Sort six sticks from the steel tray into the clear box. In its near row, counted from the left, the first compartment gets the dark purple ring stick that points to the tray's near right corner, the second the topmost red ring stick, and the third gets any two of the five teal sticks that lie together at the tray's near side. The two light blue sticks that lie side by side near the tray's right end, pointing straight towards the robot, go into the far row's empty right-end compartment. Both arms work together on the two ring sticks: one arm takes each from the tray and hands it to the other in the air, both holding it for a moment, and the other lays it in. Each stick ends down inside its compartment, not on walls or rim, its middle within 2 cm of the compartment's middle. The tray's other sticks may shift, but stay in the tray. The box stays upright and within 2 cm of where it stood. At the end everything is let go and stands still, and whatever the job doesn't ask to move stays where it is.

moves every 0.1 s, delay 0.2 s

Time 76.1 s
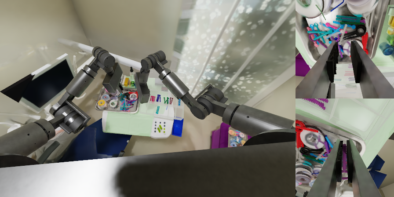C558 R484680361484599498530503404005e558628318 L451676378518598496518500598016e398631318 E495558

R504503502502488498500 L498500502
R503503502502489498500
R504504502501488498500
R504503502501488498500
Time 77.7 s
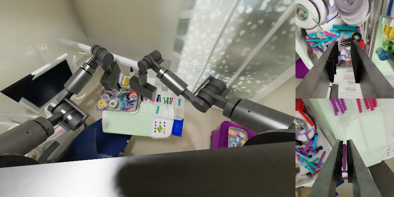C558 R489685364496600500585503448005e560624323 L449676379517599496520500598016e397630319 E495558

R503503502501488499500
R503503502501488499500
R504503502502489498500e498502496
R503503502502489498500e497502495
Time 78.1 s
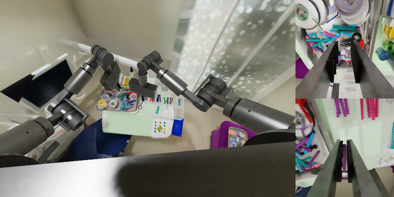C558 R491686364498600501594502465006e560624324 L449676379517599496520500598016e397630319 E495558

R501503500501489499500
R501502500501494499500
hold
hold
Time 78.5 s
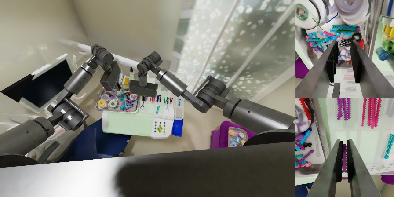C558 R492687365500600504598501480006e560625323 L449676379517599496520500598016e397630319 E495558

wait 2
R501504500
R501508500
R501514500
R501518500
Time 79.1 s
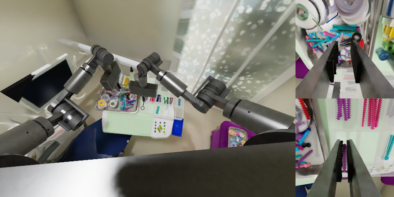C558 R492689365500600504598501480006e560626322 L449676379517599496520500598016e397630319 E495558

R501518500
R501517500
R501513500
R501509499
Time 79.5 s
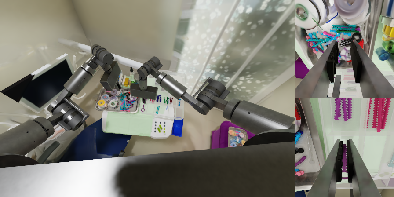C558 R492695365500600504598501480006e561627322 L449676379517599496520500598016e397630319 E495558

R500504500
hold
hold
hold
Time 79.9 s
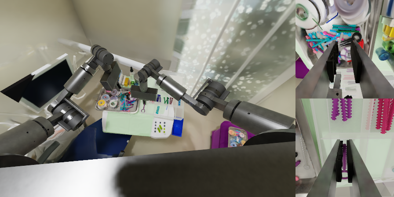C558 R492698365500600504598501480006e561627321 L449676379517599496520500598016e397630319 E495558

hold
R500500500499500500514 L500500500500500500494
R500500500499500500506 L500500500500500500494
hold
hold
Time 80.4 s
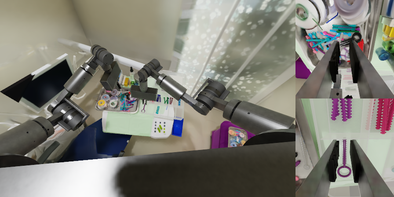C558 R492698365500600503598500480014e560627321 L449676380517599496520500598012e397630319 E495558

hold
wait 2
R500492500
R500483500
R500476500
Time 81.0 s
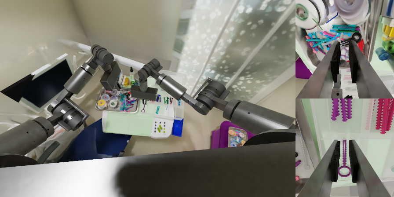C558 R492698365500600503598500480012e560627321 L449676380517599496520500598011e397630319 E495558

R500472500
R503475500500506501500
R506479499500512502500
R511487496498522503500 L504502502
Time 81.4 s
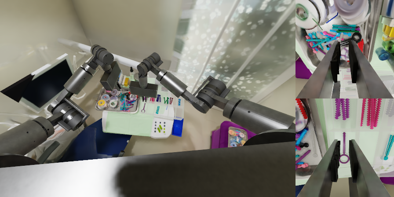C558 R493687365500600503598500479012e561626323 L449676380517599496520500598011e397630319 E495558

R514492494497530503500 L507503503500499500500
R516493494497533504500 L513503505501498501500
R517493493497536505500 L517504507
R518494492497537504500e507520481 L522505508500498502500
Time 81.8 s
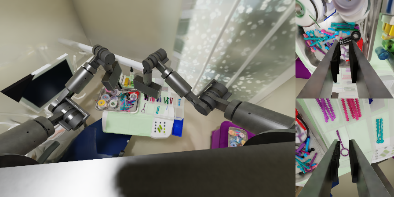C558 R497681363497600501583503445012e564630321 L452677381517599497519500598011e399628320 E495558

R518494492497536504500e505519479 L526506510500497503500
R517493491496536505500 L528506510500497502500
R518493492496536505500 L528506510500498502500
R517493493497534505500 L524505509501498502500
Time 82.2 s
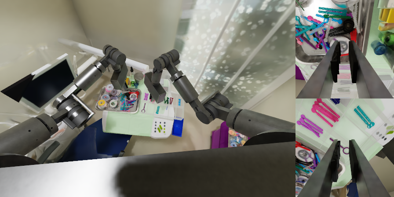C558 R505678359490599500540504408012e567638314 L462680384514599498515500599011e408622321 E495558

R516494493497533504500 L520503508501498502500
R512496494498524503500 L514503505
R507497496499516502500 L510502504
R504499498499508501500 L505501502
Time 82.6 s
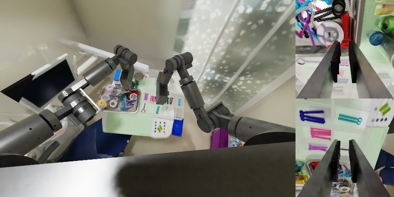C558 R513674356484599503487501401012e569644306 L472682388511599499512500599011e418612323 E495558

hold
hold
hold
hold
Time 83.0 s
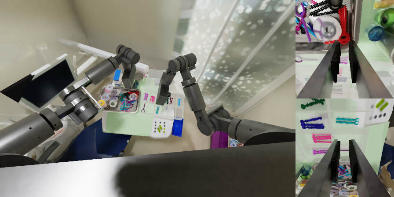C558 R514674356483598503481500402012e569645304 L473682389511599499512500599011e420610323 E495558

L497505500
L495510501
L491517501
L488522501
L486525501
L485525502
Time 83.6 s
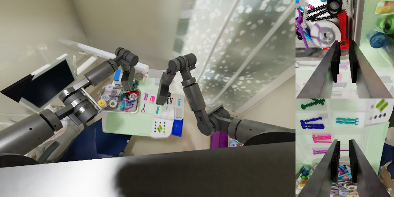C558 R514674356483598503481500402012e569645304 L470689389511599499512499599011e419612322 E495558

L489521501
L493517500
L496512500
L498509500
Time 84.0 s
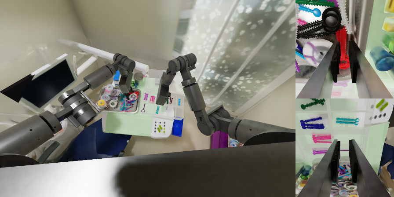C558 R514674356483598503481500402012e569645304 L465698390511599499512500599011e417615321 E495558

L500506500
L500502500
L500501500
L500502500
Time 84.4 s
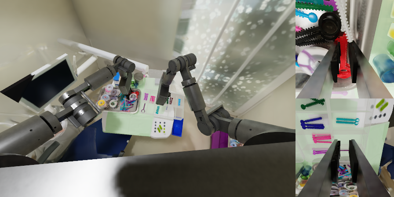C558 R514674356483598503481500402012e569645304 L465700390511599499512500599011e417615321 E495558

Le500495502
Le500496502
hold
hold
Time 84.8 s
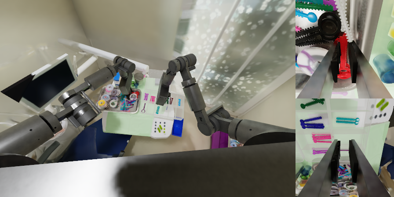C558 R514674356483598503481500402012e569645303 L465701390511599499512499599010e417614321 E495558

hold
L500500500500500501495
L500500500500500501495
L500500500500500500495
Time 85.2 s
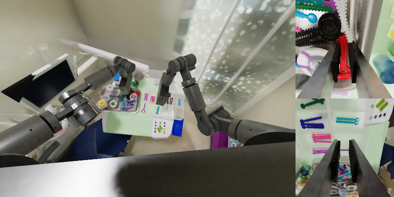C558 R514674356483598503481500402012e569645303 L465701390511599499512500599006e417614321 E495558

L500500500500500500495
hold
L500500499500500500508
hold
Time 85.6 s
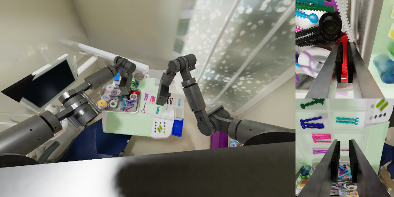C558 R514675356483598503481500402012e569645303 L465701390510599499512500599005e418614321 E495558

hold
hold
hold
L499496500
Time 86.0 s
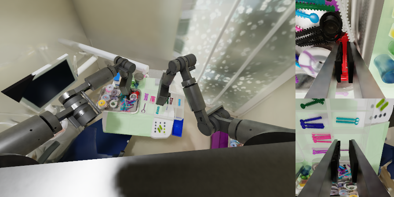C558 R514675356483598503481500402012e569645303 L465701390511599499512500599006e417614321 E495558

L499492501
L495491501
L491490501
L481491503
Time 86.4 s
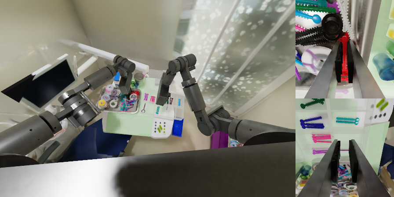C558 R514675356483598503481500402012e569645303 L464698390510599499512500599005e415616322 E495558

L474490504
L479485503
L486480502
L493482501
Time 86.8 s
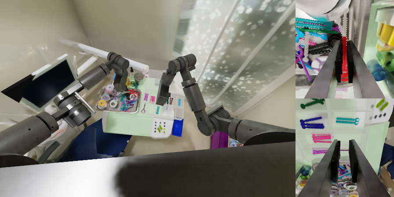C558 R514675356483598503481500402012e569645303 L455693391510599499512500599005e407620323 E495558

L497487501
L499493501
L500498501
hold
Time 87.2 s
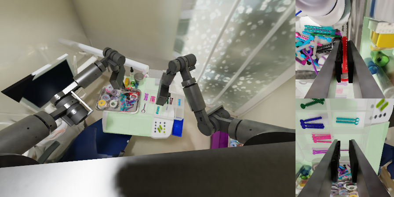C558 R514675356483598503481500402012e569645303 L454688391510599499512500599005e404620324 E495558

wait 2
R494499501500499500500 L507497493500499499500
R489499503500498501500 L513495487
R481498505500496501500 L522494477500497498500
R475498507500494501500 L530491469500496496500
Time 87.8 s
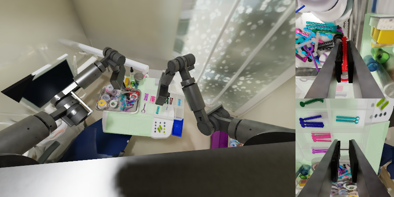C558 R511675356482598503482500402012e568643304 L456686389511599499511500599005e405622322 E495558

R469496508500492502500 L535491465499496496500
R465496509500491502500 L537490463499495496500
R468496509501493502500 L535490464500496496500
R472496507501494502500e493484515 L533491466500497497500
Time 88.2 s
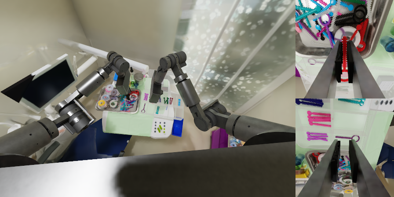C558 R500674360480598501492500400012e564639308 L468682376516599499504500600005e408628316 E495558

R479498505500495501500e496487515 L525493475500497497500
R488498505500497500500 L517496483500498498500
R493498502 L509498491
R498499500 L502499498
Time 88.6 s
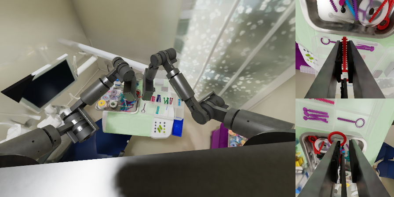C558 R489673363478598500501500400012e560632313 L481679363521598501499500600005e413632310 E495558

hold
hold
R498502500
R497505500
R497508500
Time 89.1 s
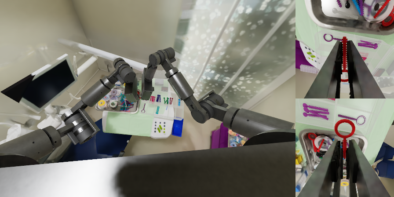C558 R488673363478598500501500400012e559631313 L482679362521598500499500600005e414633309 E495558

R497510499
R497508499
R498506500e505502504
R499503500e505502505
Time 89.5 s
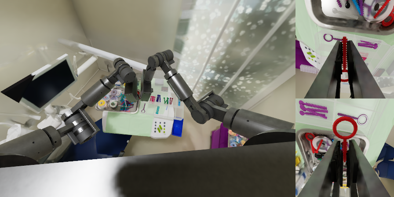C558 R487677363478598500501500400012e560632313 L482679362521598500499500600005e414633309 E495558

R501501501
hold
hold
R500500500500500500495
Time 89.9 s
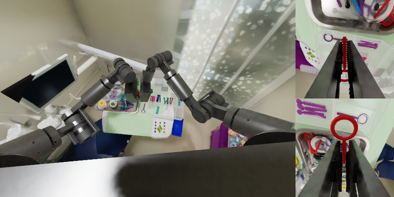C558 R487678363478598500501500400012e560632314 L482679362521598500499500600005e414633309 E495558

R500500500500500500495
R501500500500500500495
R500499500500500500495
R500500500500500500495
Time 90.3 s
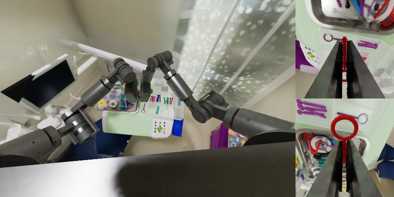C558 R487678363478597500501500400005e561632314 L482679362521598500499500600005e414633309 E495558

R500500500500500500495
R500500500500500500495
R500500500500500500508
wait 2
R500499500500500500508
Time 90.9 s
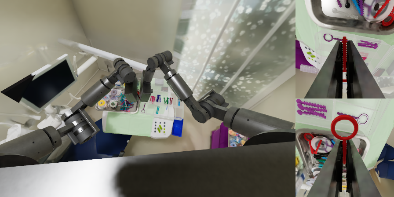C558 R487678363478598500501500400006e561632314 L482679362521598500499500600005e414633309 E495558

L500500500500500500514
L500500500500500500509
hold
hold
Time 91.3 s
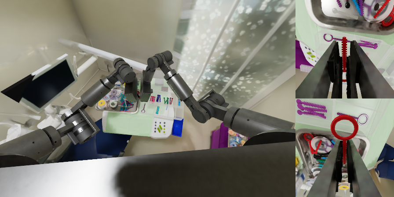C558 R487678363478598500501500400006e561632314 L482679362521598501499500600016e414633309 E495558

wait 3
L497494500
L494489499
R502502499500495500500 L484487500500502500500
R504504498500490500500 L475487501500505500500
